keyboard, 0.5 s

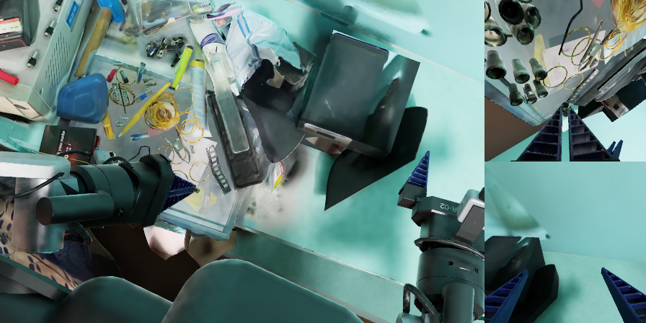R 331 891 187, 25 26 93, 96 1 -27, 103. L -89 988 171, 58 78 22, 37 -50 79, 10. Camera 1084, 0 98 21, 100 0 0

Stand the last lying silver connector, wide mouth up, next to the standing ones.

L> a17 r4 s1 i18 e11 x10
